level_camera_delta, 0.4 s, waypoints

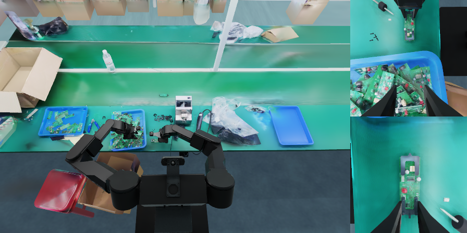R -89 1264 516, -34 94 -1, -2 0 100, 20. L -253 1178 512, 50 87 1, 2 0 -100, 36. Camera 1281, 2 87 50, 100 -2 0

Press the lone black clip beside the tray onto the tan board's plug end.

R500502499499501501516 L501500499499500500501
